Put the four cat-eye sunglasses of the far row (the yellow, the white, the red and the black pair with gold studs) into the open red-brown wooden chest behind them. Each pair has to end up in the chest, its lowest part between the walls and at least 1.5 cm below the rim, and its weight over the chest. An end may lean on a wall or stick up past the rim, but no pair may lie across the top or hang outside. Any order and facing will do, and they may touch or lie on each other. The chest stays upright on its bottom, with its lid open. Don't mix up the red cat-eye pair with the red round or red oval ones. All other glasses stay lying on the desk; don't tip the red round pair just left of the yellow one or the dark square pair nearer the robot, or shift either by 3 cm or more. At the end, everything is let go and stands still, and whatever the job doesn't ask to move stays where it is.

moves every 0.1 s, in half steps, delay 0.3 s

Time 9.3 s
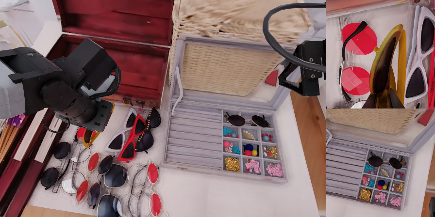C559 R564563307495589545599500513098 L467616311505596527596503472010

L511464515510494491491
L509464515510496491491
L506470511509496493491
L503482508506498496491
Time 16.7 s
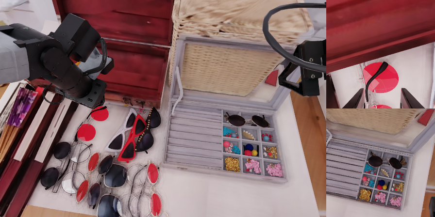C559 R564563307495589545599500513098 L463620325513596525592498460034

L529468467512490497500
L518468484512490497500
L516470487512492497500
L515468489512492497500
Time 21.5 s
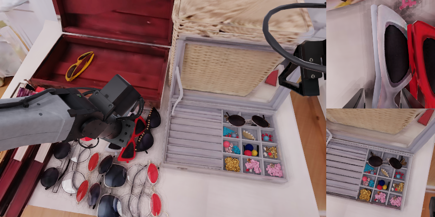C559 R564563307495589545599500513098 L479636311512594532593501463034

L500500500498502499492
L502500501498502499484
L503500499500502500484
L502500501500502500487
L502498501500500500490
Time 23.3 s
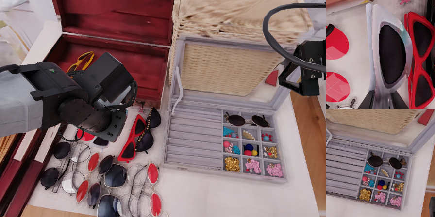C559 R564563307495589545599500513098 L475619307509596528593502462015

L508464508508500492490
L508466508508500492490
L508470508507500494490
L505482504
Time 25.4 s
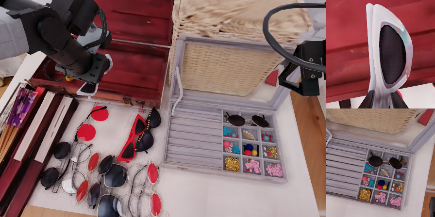C559 R564563307495589545599500513098 L462610340511593535595500469015

L466544575493500501490
L467556573493500501490
L473578554492500503490
L481592535492502503490
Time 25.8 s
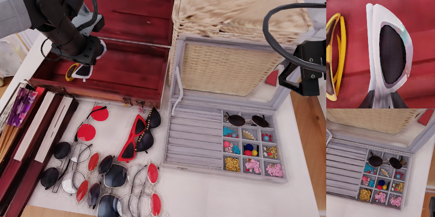C559 R564563307495589545599500513098 L456610354511593535596500470015

L489588521493502501490
L493582510493502501490
L492586499488502502490
L489594489486502503490
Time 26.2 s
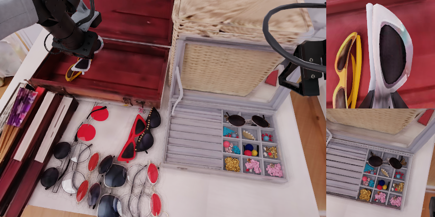C559 R564563307495589545599500513098 L452615363510593536596501471015

L489598485483500504490
L490594483483500504490
L489588485486500503490
L489582485486500503490
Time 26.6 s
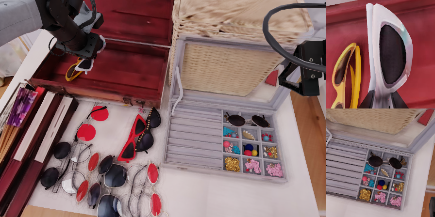C559 R564563307495589545599500513098 L453618365511592538596501471015

L490580483485500505490
L489580485486500503490
L489580485486500503490
L488578482483500504490
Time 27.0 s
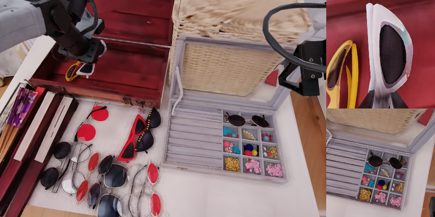C559 R564563307495589545599500513098 L453622365511592538596501470015

L488572482485500505490
L489568485486500503490
L489566485486500503490
L489564485486500503490
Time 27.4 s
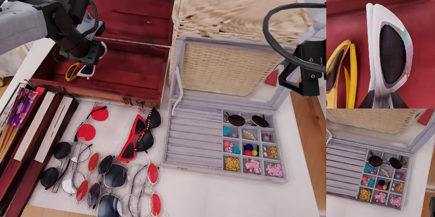C559 R564563307495589545599500513098 L453624365511592538596500470015

L489556485488500503490
L494534489493500501490
L499510497
hold
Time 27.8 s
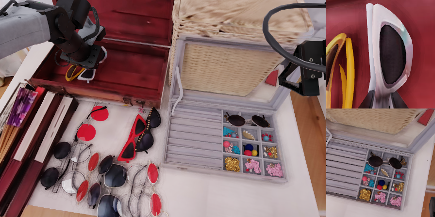C559 R564563307495589545599500513098 L452630364510594534596500471015

hold
hold
L500494500500500500523
L498492499500500500523
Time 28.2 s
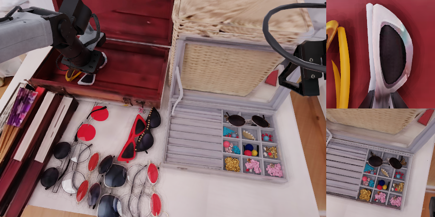C559 R564563307495589545599500513098 L451633363510594532596500470015

L495454485500500500516
L491416470
L497390460
L504368460512500497500
L518384451514500497500
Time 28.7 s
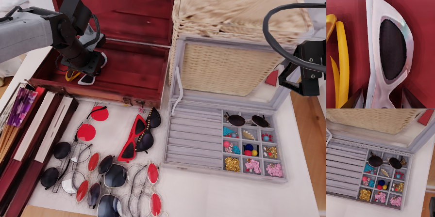C559 R564563307495589545599500513098 L451633361509595529596500470036

L528414438510500498500
L541450428
L548466427
L547468431507494499500
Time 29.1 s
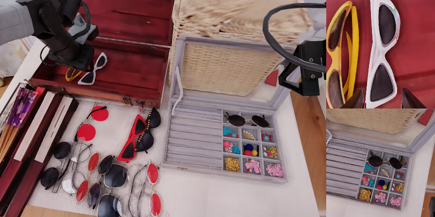C559 R564563307495589545599500513098 L450620354510595530595500470036

L543466434509492499500
L543462435509492499500
L540464437509490499500
L540466437509490499500
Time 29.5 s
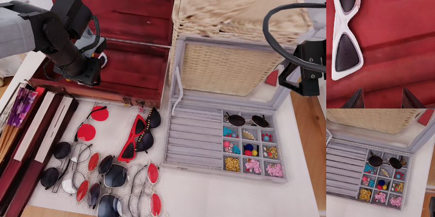C559 R564563307495589545599500513098 L458619341511596527594499467036

L538468436511490500500
L540470437511490500500
L538470436511490500500
L537470438510490498500
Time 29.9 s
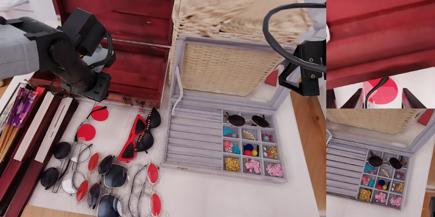C559 R564563307495589545599500513098 L465619330511596527594499467036

L537470439510490498500
L523470462510490498500
L521470466512490498500
L520472467512490498500
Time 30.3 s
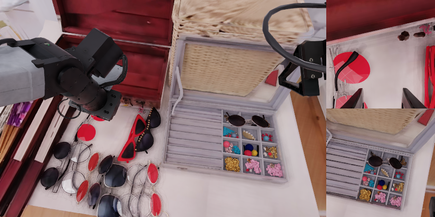C559 R564563307495589545599500513098 L472619318510596527594500466036

L522472464512492498500
L516472477510492498500
L511472483510490498500
L509472484510492498500
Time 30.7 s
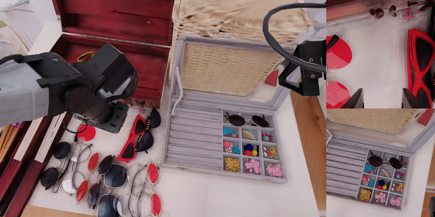C559 R564563307495589545599500513098 L476619310509596527594500467036

L510472481510492498500
L510472482510494498500
L508472486510494498500
L506472485510494498500
